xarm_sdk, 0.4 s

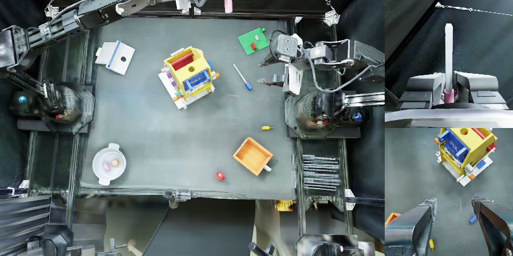R 32 -202 345, 7 70 -71, 99 -12 -1, 40. L 138 -74 551, 19 -98 7, -73 -9 68, 9. Camera -267 -11 1064, 19 0 -98, 2 -100 1
right.set_servo_cartesian([32.2, -202.4, 344.8, -179.2, -44.4, 82.7])
right.set_gripper_position(545)
left.set_servo_cartesian([138.2, -73.6, 551.2, 84.2, -47.0, 15.0])
left.set_gripper_position(118)

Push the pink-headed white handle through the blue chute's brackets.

right.set_servo_cartesian([34.3, -196.1, 338.0, -179.5, -42.8, 82.9])
right.set_gripper_position(529)
left.set_servo_cartesian([67.2, -88.3, 570.8, 74.6, -16.0, 12.7])
left.set_gripper_position(0)
